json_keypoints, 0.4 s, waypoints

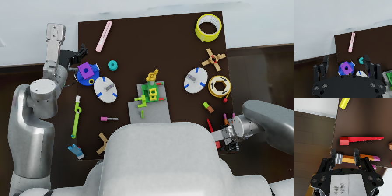R 210 -238 72, -3 12 -99, 97 22 0, 36. L 463 238 305, 80 -8 -59, -12 -99 -2, 70. Camera 10 23 1291, 28 -1 -96, -3 -100 0
{"right": {"points": [213.2, -252.0, 191.2, 182.9, -244.0, 72.1, 237.0, -231.5, 72.1]}, "left": {"points": [366.3, 248.3, 375.1, 457.4, 193.5, 303.6, 468.2, 282.6, 305.5]}}

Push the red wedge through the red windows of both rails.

{"right": {"points": [211.1, -247.8, 147.3, 180.5, -239.0, 28.2, 235.5, -226.7, 28.3]}}
